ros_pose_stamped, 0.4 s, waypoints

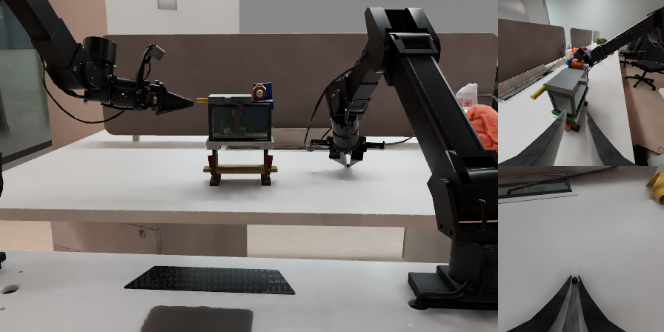R 630 -248 14, 69 -18 -70, -25 -97 0, 8. L 420 114 181, 38 -91 -18, -92 -38 -2, 29. Camera -474 -85 264, 97 8 -23, 8 -100 0
right_pose: {position: {x: 0.6304, y: -0.2479, z: 0.0140}, orientation: {x: 0.916, y: -0.115, z: 0.382, w: 0.049}}
right_gripper: {position: 0.0084}
left_pose: {position: {x: 0.4196, y: 0.1139, z: 0.1814}, orientation: {x: 0.634, y: -0.433, z: 0.538, w: 0.349}}
left_gripper: {position: 0.0291}

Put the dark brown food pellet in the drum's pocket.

right_pose: {position: {x: 0.5984, y: -0.2081, z: 0.1473}, orientation: {x: 0.922, y: -0.037, z: 0.384, w: 0.017}}
right_gripper: {position: 0.0000}
left_pose: {position: {x: 0.4196, y: 0.1138, z: 0.1815}, orientation: {x: 0.634, y: -0.433, z: 0.538, w: 0.348}}
left_gripper: {position: 0.0298}
